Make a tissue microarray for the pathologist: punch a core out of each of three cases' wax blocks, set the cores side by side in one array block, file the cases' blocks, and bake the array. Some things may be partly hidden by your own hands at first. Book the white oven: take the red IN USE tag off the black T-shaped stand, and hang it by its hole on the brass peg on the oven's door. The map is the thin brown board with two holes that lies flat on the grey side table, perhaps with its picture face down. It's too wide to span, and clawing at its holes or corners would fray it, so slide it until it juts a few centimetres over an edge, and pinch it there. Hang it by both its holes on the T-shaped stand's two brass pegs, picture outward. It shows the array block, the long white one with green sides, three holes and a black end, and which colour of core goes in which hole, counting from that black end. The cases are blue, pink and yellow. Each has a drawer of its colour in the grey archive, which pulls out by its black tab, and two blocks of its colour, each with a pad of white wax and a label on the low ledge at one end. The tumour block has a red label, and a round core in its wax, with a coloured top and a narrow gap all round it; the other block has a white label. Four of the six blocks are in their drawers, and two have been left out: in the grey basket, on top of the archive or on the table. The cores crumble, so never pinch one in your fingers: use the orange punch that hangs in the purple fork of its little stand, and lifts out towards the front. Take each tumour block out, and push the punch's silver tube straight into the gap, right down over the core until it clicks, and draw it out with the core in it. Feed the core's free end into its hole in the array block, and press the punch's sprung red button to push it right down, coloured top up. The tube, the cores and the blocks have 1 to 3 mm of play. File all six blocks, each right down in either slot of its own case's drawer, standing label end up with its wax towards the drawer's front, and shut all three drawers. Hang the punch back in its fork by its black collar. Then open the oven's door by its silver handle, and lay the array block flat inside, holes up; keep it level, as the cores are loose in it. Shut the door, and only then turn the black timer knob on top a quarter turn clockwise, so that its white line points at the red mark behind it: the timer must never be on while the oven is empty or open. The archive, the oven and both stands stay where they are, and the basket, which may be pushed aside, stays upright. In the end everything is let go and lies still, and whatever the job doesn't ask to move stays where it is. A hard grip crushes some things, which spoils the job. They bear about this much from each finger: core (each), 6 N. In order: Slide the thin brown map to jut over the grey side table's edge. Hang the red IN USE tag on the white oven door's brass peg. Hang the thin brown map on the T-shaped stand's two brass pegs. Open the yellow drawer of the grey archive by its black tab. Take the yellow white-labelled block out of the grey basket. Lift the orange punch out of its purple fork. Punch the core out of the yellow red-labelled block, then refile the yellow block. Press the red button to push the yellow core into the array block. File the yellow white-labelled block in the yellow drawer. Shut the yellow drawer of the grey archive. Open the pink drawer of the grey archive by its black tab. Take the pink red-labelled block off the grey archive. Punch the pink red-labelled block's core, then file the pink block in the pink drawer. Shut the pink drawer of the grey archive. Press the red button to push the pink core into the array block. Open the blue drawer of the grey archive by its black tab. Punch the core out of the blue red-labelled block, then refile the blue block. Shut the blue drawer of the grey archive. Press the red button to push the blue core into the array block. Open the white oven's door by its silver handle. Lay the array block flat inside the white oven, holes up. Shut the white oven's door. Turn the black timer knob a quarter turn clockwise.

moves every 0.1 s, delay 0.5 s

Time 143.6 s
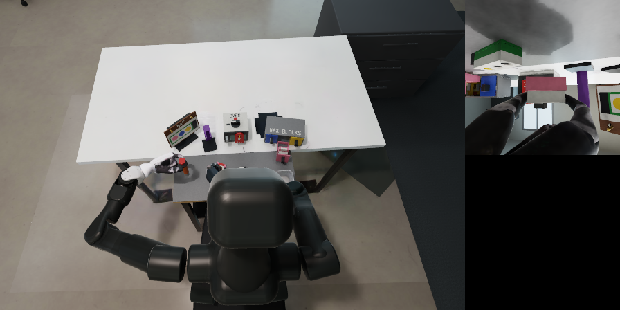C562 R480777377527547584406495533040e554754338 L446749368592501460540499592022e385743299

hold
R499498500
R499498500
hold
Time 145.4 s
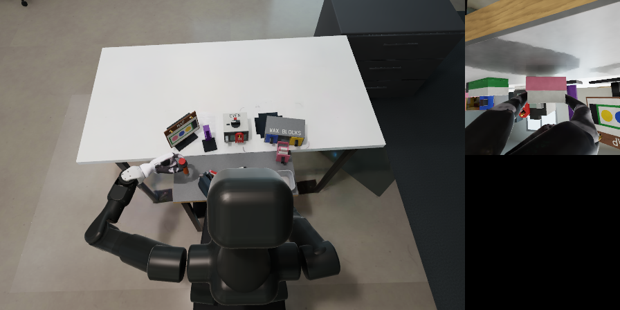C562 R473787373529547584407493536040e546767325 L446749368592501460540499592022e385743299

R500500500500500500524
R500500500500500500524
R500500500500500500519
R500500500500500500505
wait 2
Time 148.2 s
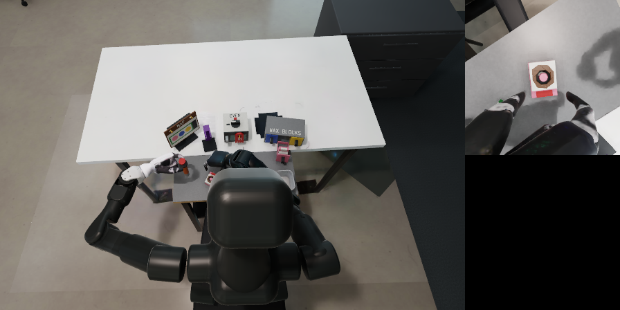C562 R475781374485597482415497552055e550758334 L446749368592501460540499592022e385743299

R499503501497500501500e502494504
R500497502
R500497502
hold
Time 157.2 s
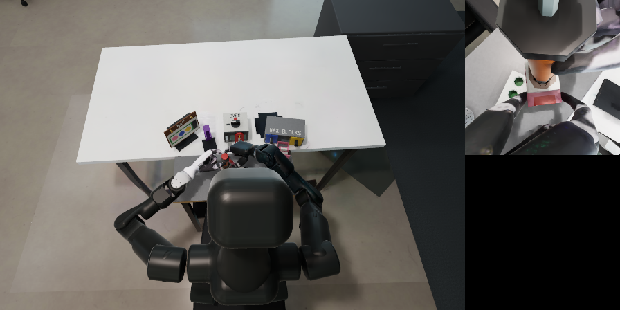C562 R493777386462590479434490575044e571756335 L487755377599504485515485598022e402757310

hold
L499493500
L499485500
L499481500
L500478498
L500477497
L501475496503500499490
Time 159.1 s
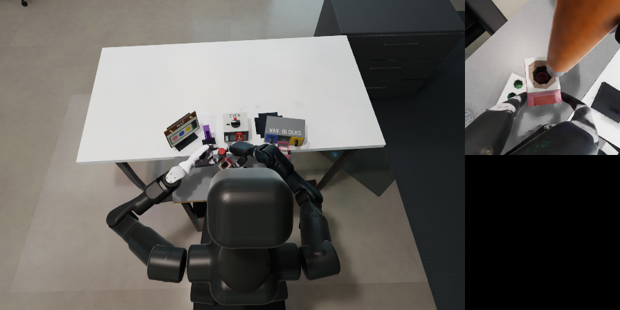C562 R492776385461589478434489574044e570756335 L484744378599505485516486598022e397750313

hold
hold
hold
R509499507506500497490 L505506498498506500490
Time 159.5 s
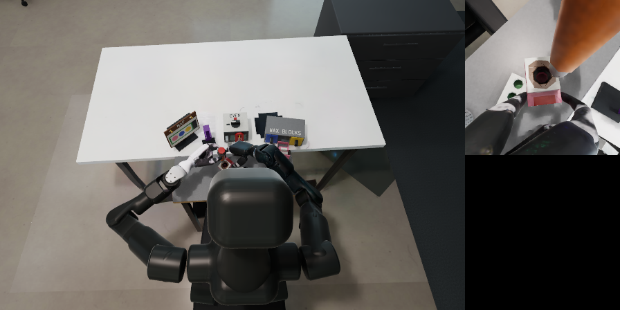C562 R492776385461589478434489574044e571756335 L484743378599504485516486598022e397749313

R518499515512499494490 L511513497495511500490
R527497521519497491490 L513518498493514501490
R530495524524495489490 L515520498493517501490
R532491522527495487490 L515521498493517500490
R534490520529495486490 L516523499493516500490
R532487515530494486490 L515525498495512500490
R532488510530495486490 L513526499496508500490
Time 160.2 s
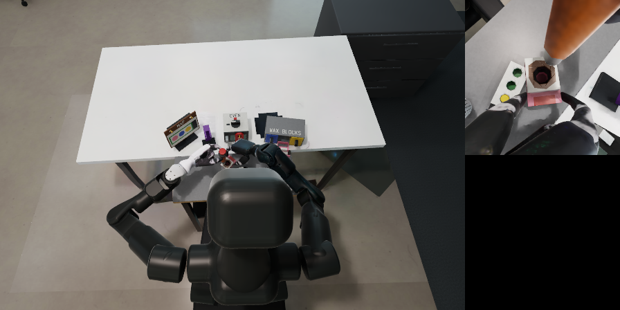C562 R496776389466593488432484572044e573755335 L486746377597503476524489596022e398749315

R529487504530495486490 L508518498498504500490
R526489500529494486490e532492487 L505509499
R523489496528494486490e530492486 L502502498
R524487496529495486490 L502501498
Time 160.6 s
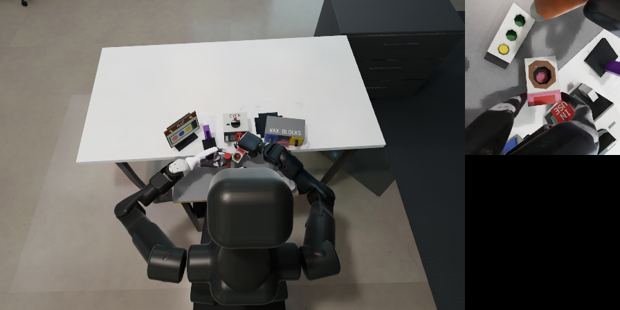C562 R507772399482595525424471558044e582752335 L491754376589500455545498589022e403749321

R523488494528496488490 L502502498
R521493491526496488490 L501502499
R522495492522497490490 L501502499
R524496494518497492490
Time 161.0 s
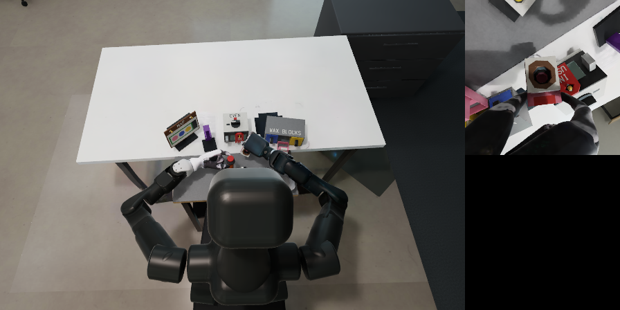C562 R516766401495578563413465536044e592750331 L493760376587499451549500587022e407751323

R539492504509499495490
R553488513
R564487520
R567488522502503498490
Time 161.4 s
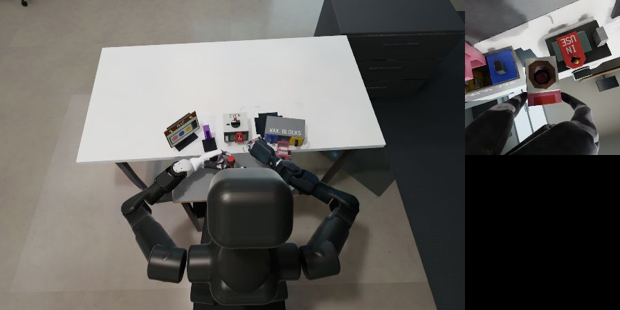C562 R523760400501546589406470516044e601749326 L493760376587499450550500587022e407751323

R557499518501503498490
R548508514
R529516511
R513521509
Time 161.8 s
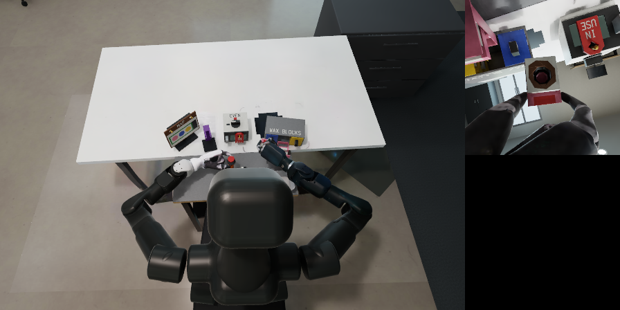C562 R536756401498536593405472509044e610745320 L493760376587499450550500587022e407751323

R502521506
R498520503
R498518502
R499518502
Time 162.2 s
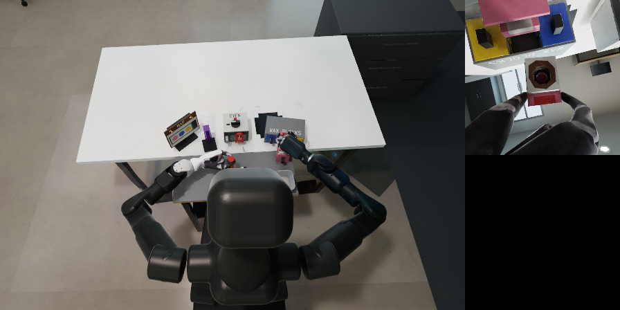C562 R555756408501534594404474510044e617739316 L493760376587499450550500587022e407751323

R499518506500499500490
R499517510
R499510508
R497502504
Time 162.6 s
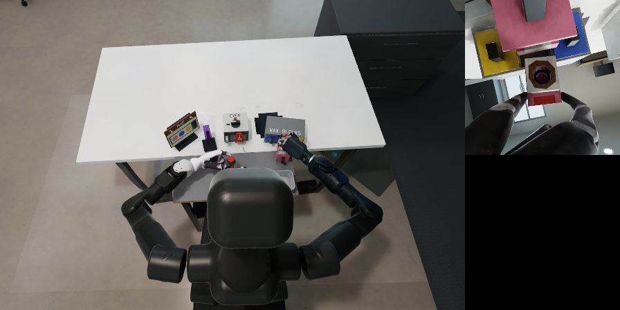C562 R557763411502534594404474511044e615742316 L493760376587499450550500587022e407752323

R497497501
R498497501
R498498501
R499498501
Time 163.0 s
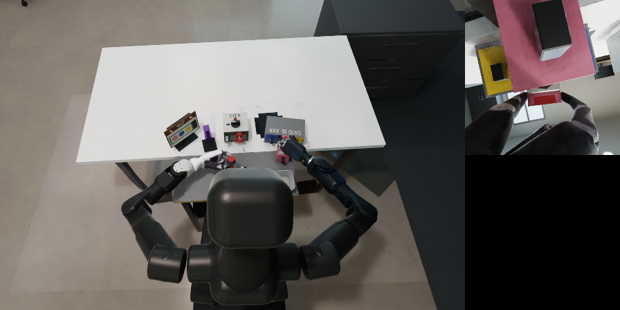C562 R558771413502535594404475511044e612745317 L493760376587499450550500587022e407752323

R499498500
hold
hold
R500503500
R500506499
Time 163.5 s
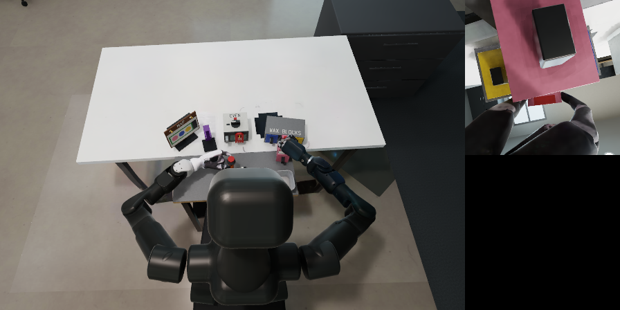C562 R558771413502535594404474511044e611746318 L493760376587499450550500587022e407752323

R499506498
R499507498499500499490
R499508498
R500509499
R500510499
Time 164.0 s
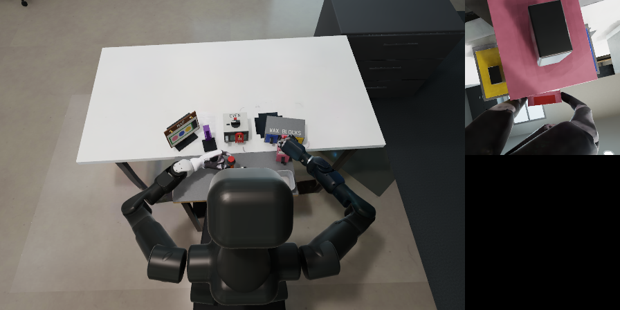C562 R558770413501534594404474511044e611746318 L493760376587499450550500587022e407752323

R500508499
R500506498
R501505498e498507496
R502504496e500507493
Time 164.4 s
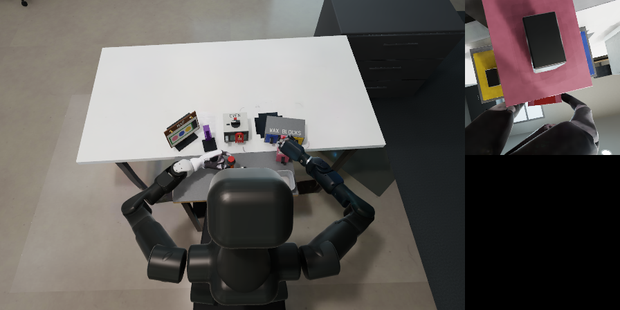C562 R557772413501534594404475510044e611746318 L493760376587499450550500587022e407752323

R503504493
R504505492
R504503493
R504504497497501499490
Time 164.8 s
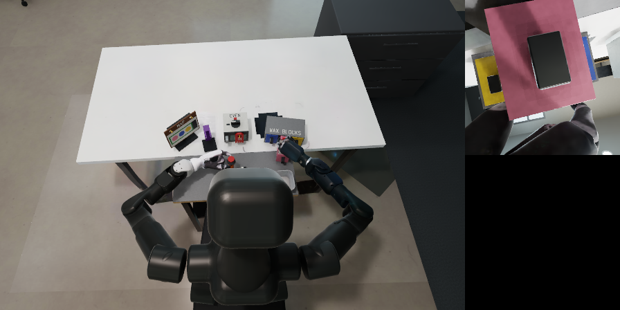C562 R557773413501534594404475510044e610748318 L493760376587499450550500587022e407752323

R502505500494501498490
R500506503491501497490
R499506504489500496490
R499503503493500497490
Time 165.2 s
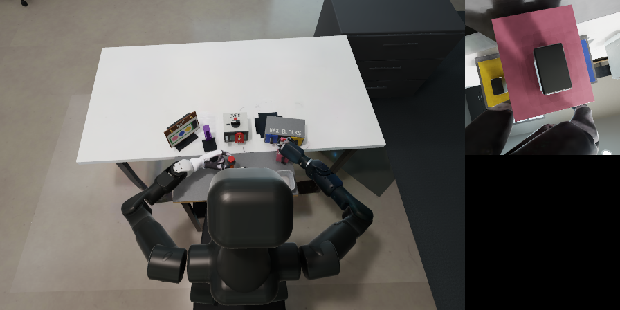C562 R557774412501534594404474510044e610749316 L493760376587499450550500587022e407752323

R499503503494500497490
R499505504493500497490
R499504504494500498490
R498503503496500498490
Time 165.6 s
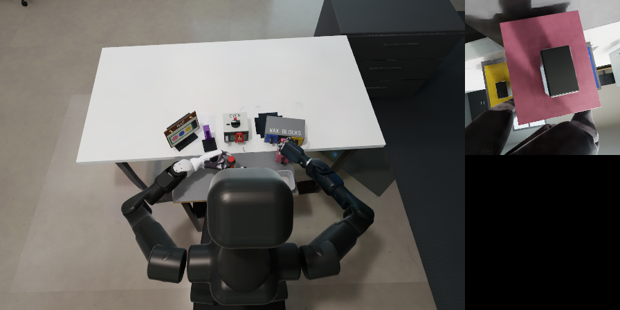C562 R558776412503541591403478513044e611748317 L493760376587499450550500587022e407752323

R498504503497500499490
R499503502
R500503500
R500503499
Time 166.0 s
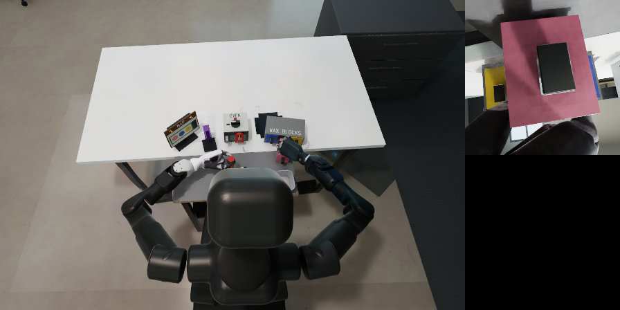C562 R557778413504549587402484514044e610745320 L493760376587499450550500587022e407752323

R500503499
R500503499
R500503499
R500503499
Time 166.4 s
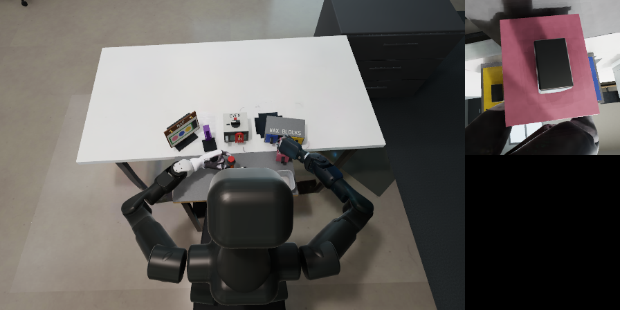C562 R557778414505550586402486514044e610744322 L493760376587499450550500587022e407752323

R500503499
R500503499
R500502499
hold
hold
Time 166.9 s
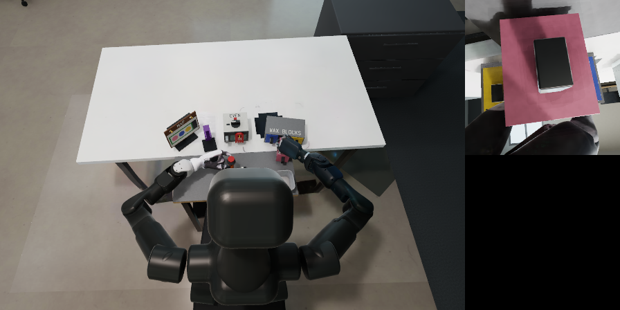C562 R557778414505551586402485515044e610744322 L493760376587499450550500587022e407752323

R499501499500500500520 L500502499499500500490
R499500500500500500520 L500504499
R499500500500500500516 L500505499
R500499500500500500505 L500505499
R501488493 L500505499499500500490
R501478485e518483492 L500505499
R501474481501501499500e521479490 L500503499
R504475482502502496500 L500502499
R502480477503503491500
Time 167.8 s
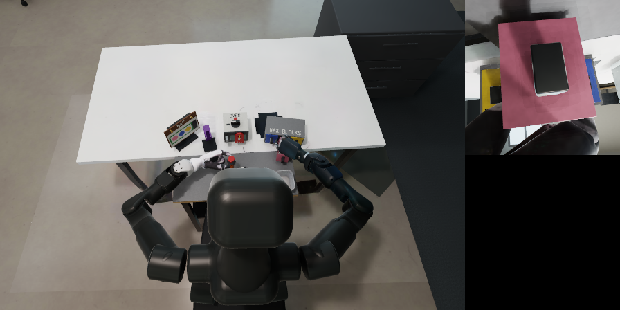C562 R556779414505551586402486514052e610743322 L494760376587499450550500587022e408752323

R498488469503504487500
R494502465502505485460
R493514465502505485460
R493521474501503489477e498506499
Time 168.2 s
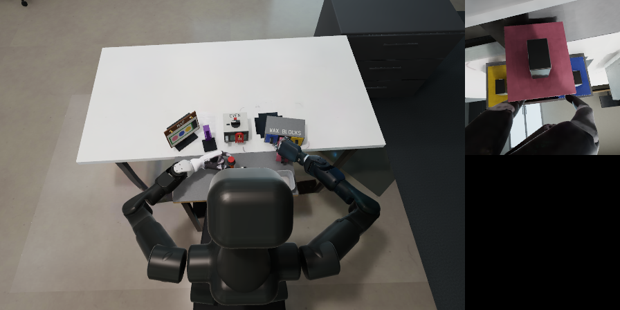C562 R555774408506553584402486516052e614740319 L493761376587499450550501587022e408752323

R492523481500502493500e495508501
R497510506501502497500
R500500524
R503499532
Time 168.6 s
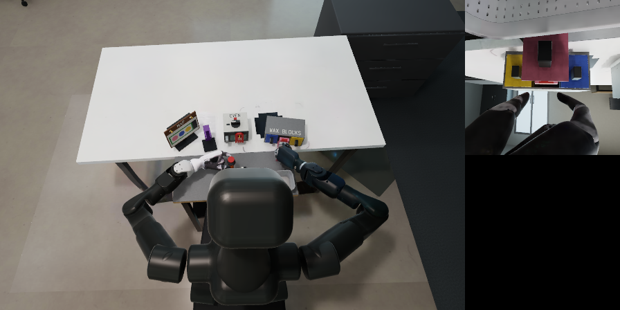C562 R555771398522547585403503524026e618737316 L493762376587499450550501587022e408752323

R503499533
R503497533
R504497531
R502497521e493491514
